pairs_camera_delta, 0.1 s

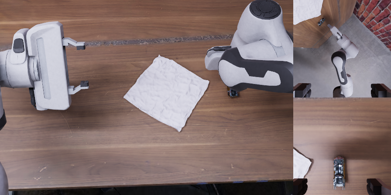R 264 -80 1089, 0 42 91, 100 -4 2, 77. L -147 -72 852, 100 -5 2, -4 -94 -34, 77. Camera 1048, 0 -42 -91

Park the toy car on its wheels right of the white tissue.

done
